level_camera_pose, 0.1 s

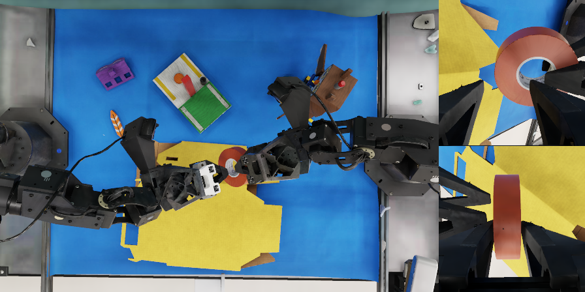R 53 510 -29, -65 73 -21, 70 68 20, 20. L -8 522 -46, 70 69 17, 67 -72 19, 38. Camera 722, 0 100 2, 100 0 0
R513627243435573479570568520020 L498631239570569517567428519038

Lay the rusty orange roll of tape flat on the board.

R512625244433571479568570521000 L499632240570569518566427518037
